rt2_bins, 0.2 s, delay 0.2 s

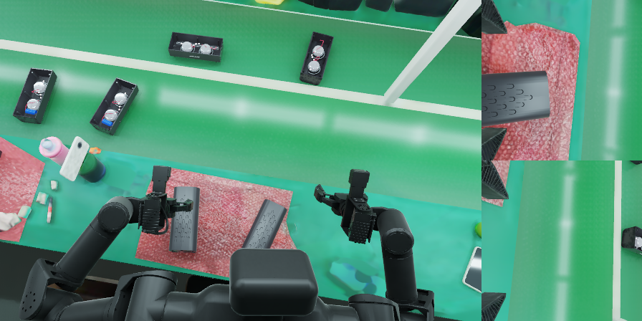R 411 -237 188, 62 9 -78, 4 -100 -8, 108. L 319 293 155, 37 -1 -93, 0 -100 2, 108. Camera 61 56 1315, 34 2 -94, 10 -99 1

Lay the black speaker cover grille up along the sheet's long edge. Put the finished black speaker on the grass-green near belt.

0 125 151 124 129 135 123 0 112 117 118 129 143 134 0
